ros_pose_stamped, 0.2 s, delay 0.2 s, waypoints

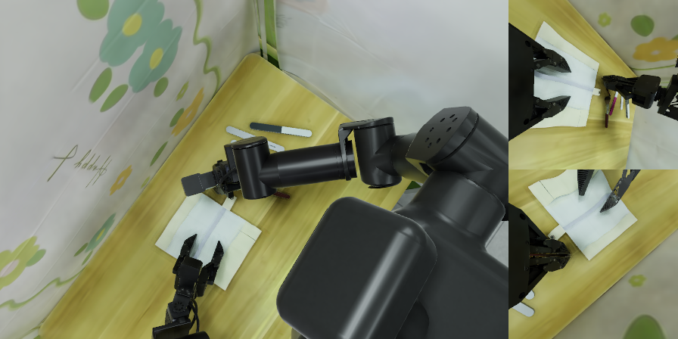R 329 -6 17, 16 23 -96, 82 -58 0, 6. L 256 137 25, 23 -65 -72, -94 -34 1, 60. Camera 207 1 1316, 5 -8 -100, -80 -60 1
right_pose: {position: {x: 0.3286, y: -0.0060, z: 0.0167}, orientation: {x: -0.879, y: -0.455, z: -0.125, w: 0.066}}
right_gripper: {position: 0.0058}
left_pose: {position: {x: 0.2557, y: 0.1372, z: 0.0254}, orientation: {x: 0.761, y: -0.531, z: 0.304, w: 0.217}}
left_gripper: {position: 0.0604}

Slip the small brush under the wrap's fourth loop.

right_pose: {position: {x: 0.3316, y: -0.0100, z: 0.0267}, orientation: {x: -0.876, y: -0.462, z: -0.122, w: 0.063}}
right_gripper: {position: 0.0000}
left_pose: {position: {x: 0.2601, y: 0.1380, z: 0.0174}, orientation: {x: 0.761, y: -0.530, z: 0.307, w: 0.215}}
left_gripper: {position: 0.0598}
